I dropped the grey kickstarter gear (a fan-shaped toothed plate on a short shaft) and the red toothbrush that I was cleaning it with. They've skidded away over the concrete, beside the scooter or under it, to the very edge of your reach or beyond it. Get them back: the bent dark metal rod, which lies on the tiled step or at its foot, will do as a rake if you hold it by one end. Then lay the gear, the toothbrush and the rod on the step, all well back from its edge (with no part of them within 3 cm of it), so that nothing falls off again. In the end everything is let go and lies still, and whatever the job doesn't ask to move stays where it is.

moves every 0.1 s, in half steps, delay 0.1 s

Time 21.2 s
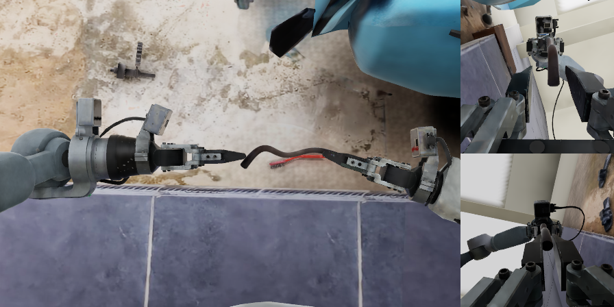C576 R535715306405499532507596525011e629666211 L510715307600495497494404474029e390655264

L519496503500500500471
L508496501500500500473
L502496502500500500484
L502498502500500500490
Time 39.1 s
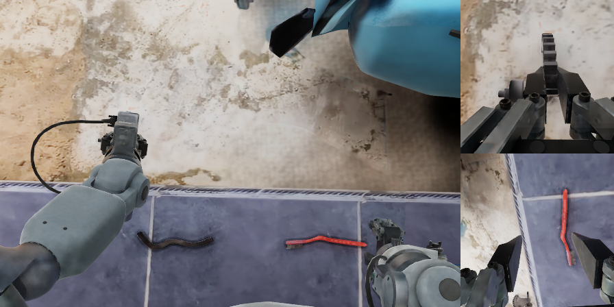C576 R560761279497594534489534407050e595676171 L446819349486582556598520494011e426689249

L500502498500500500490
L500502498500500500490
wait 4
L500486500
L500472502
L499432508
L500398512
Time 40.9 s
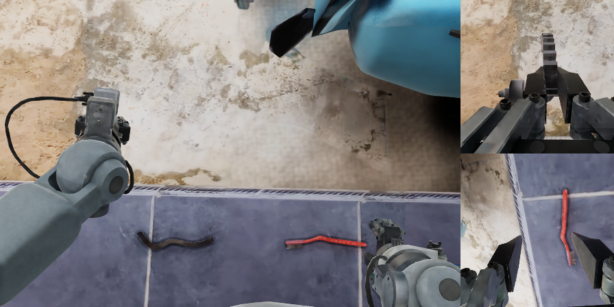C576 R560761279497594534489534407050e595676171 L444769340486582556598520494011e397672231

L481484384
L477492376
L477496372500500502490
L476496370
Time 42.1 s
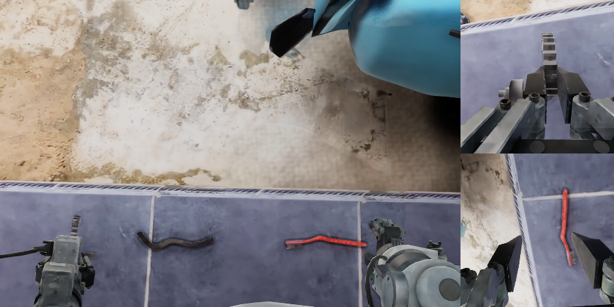C576 R560761279497594534489534407050e595676171 L433772281486582555598521494011e382648207

hold
L498496502
L498496502
hold
L501498504
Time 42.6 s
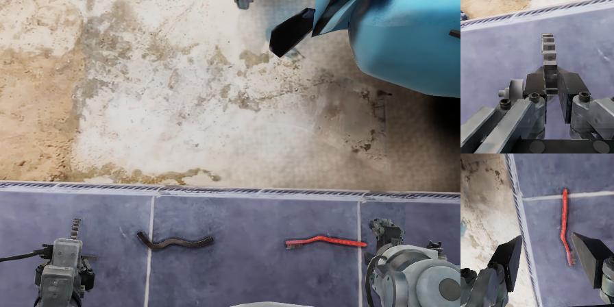C576 R560761279497594534489534407050e595676171 L433772281486582555598521494011e382648207

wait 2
L500504502
L500510502
L500524500
L499532496
L499528496
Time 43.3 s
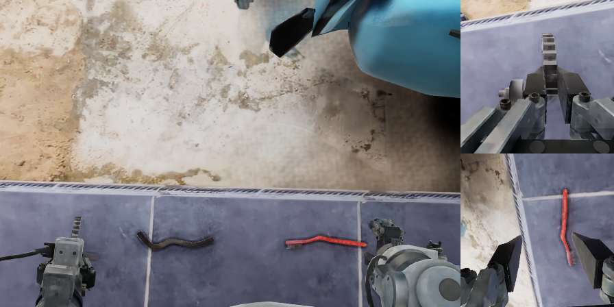C576 R560761279497594534489534407050e595676171 L433775282486582556598521494011e383650206

L500520498
L502512500
L500506498
L502502498500500500526
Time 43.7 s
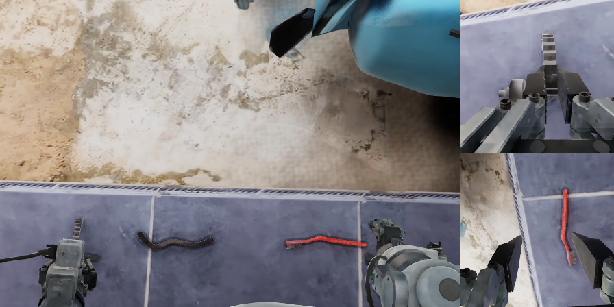C576 R560761279497594534489534407050e595676171 L432778282485582556598521494011e385652206

L502502498500500500526
L501504496498498500521
L501504496498498500506
L501502496
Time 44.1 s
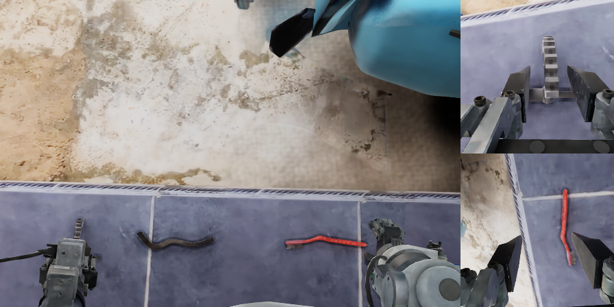C576 R560761279497594534489534407050e595676171 L433778282485582556598521495035e385652206

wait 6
L502490500
L504480499
L508458501500502500510
L511442502500502500510
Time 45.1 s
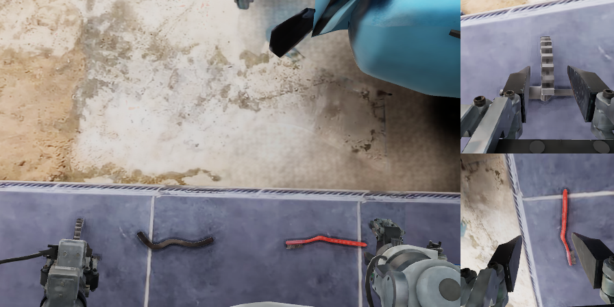C576 R560761279497594534489534407050e595676171 L433774281485582555598522495038e383650206

L515436504502500498513
L514436502502500498508
L514436502500500500511
L514434502500502500508
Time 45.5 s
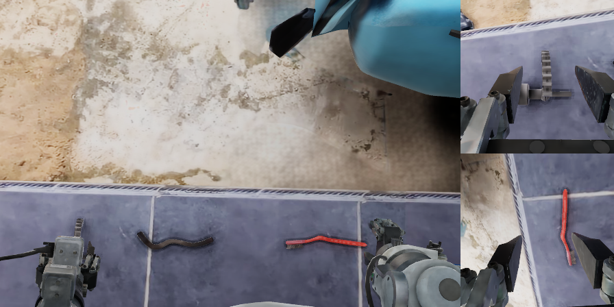C576 R560761279497594534489534407050e595676171 L436761281485582555598522495052e380643208

L514450502502502498508
L508466501500500500505e495482497
L502484502e499494492
L503492504
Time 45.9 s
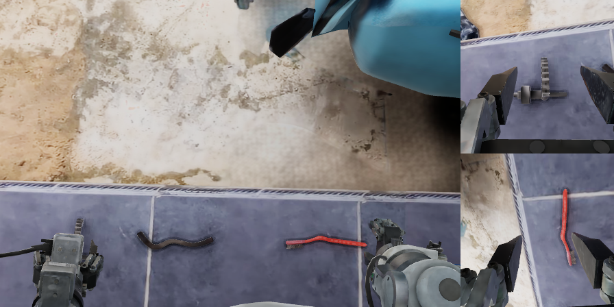C576 R560761279497594534489534407050e595676171 L438753282485582555598521495059e378639209

hold
hold
hold
hold
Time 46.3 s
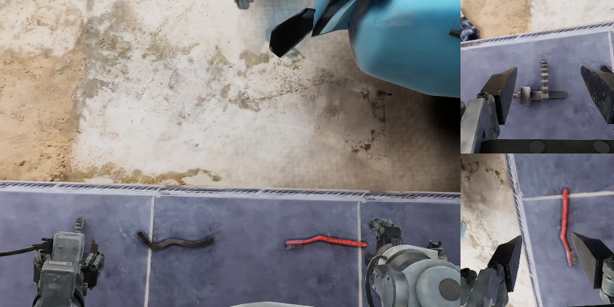C576 R560761279497594534489534407050e595676171 L438753282485582555598521495059e378639209

hold
hold
hold
hold
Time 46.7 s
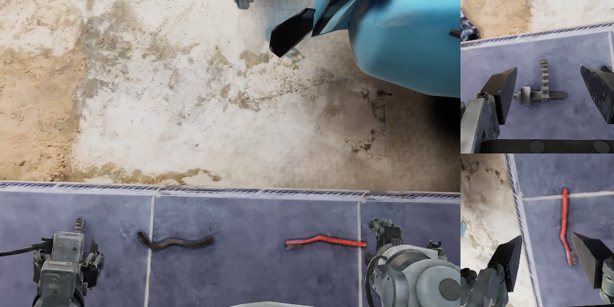C576 R560761279497594534489534407050e595676171 L438753282485582555598521495059e378639209

hold
hold
hold
hold
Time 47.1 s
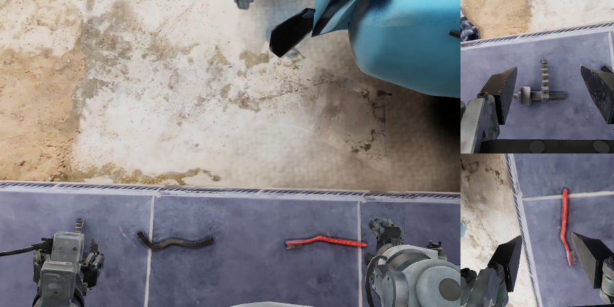C576 R560761279497594534489534407050e595676171 L438753282485582555598521495059e378639209

done
